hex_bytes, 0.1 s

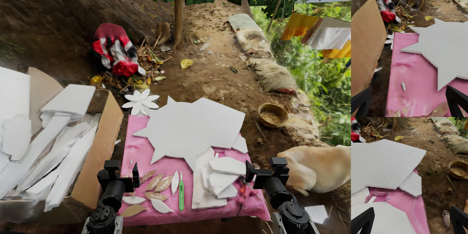R 317 609 292, 1 35 94, 100 -1 -1, 89. L -193 612 281, -1 36 93, 100 -1 2, 89. Base. Camera 767, 0 76 65, 100 0 0

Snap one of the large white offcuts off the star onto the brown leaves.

80080080080080080002980080080080080080002D83E802803
